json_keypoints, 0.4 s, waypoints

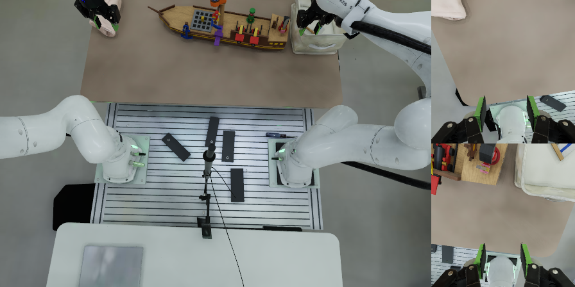R 401 -364 245, 0 1 -100, 17 -99 -1, 52. L 387 381 252, 0 0 -100, -17 -98 1, 60. Camera -240 -26 1003, 25 0 -97, 3 -100 1
{"right": {"points": [401.2, -365.0, 364.5, 395.3, -328.9, 244.7, 407.2, -399.8, 244.3]}, "left": {"points": [387.6, 381.4, 372.0, 380.4, 341.3, 252.2, 394.3, 420.3, 251.8]}}

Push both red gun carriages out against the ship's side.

{"right": {"points": [388.0, -380.5, 372.4, 381.6, -344.6, 252.6, 394.3, -415.1, 252.2]}, "left": {"points": [387.6, 381.5, 372.0, 380.4, 341.5, 252.2, 394.2, 420.1, 251.8]}}
